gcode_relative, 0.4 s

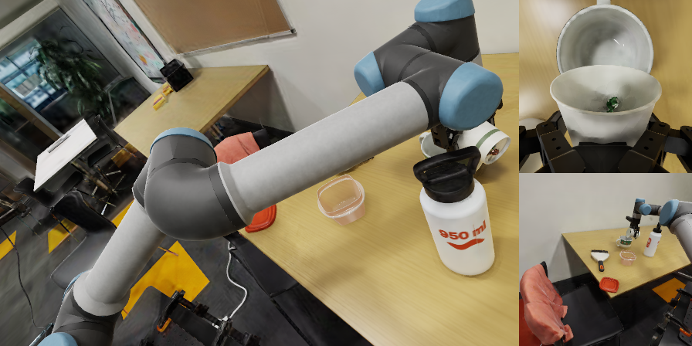R 732 -508 127, -3 -3 -100, 82 -58 -1, 76. Camera 199 -628 655, 45 69 -56, 47 -72 -51

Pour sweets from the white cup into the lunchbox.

G91 G1 X-0.5 Y1.5 Z6.1 A-8.8 B5.9 C-0.4 S75.6
